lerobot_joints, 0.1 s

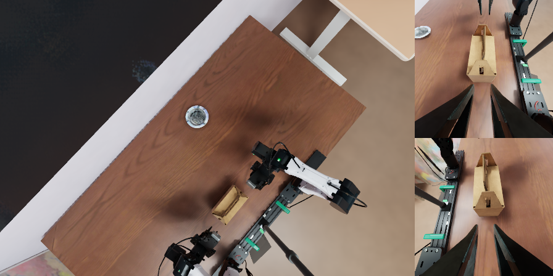R joints 9 74 50 -62 -47 -79, 188 -99 166, -5 72 -69, 100 1 -7, 27. L joints 13 77 54 -83 48 110, 185 170 179, 0 -76 -65, -100 -1 2, 26. Camera 358 -5 1345, 10 -9 -99, -75 -66 -1
{"right_j1.pos": 9.1, "right_j2.pos": 73.6, "right_j3.pos": 49.8, "right_j4.pos": -61.9, "right_j5.pos": -47.1, "right_j6.pos": -78.7, "right_grip.pos": 28, "left_j1.pos": 13.3, "left_j2.pos": 77.3, "left_j3.pos": 54.4, "left_j4.pos": -83.2, "left_j5.pos": 47.6, "left_j6.pos": 109.9, "left_grip.pos": 28}

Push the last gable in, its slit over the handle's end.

{"right_j1.pos": 6.5, "right_j2.pos": 73.7, "right_j3.pos": 53.1, "right_j4.pos": -65.4, "right_j5.pos": -48.2, "right_j6.pos": -83.1, "right_grip.pos": 28, "left_j1.pos": 15.8, "left_j2.pos": 78.7, "left_j3.pos": 57.6, "left_j4.pos": -85.5, "left_j5.pos": 45.4, "left_j6.pos": 114.2, "left_grip.pos": 28}
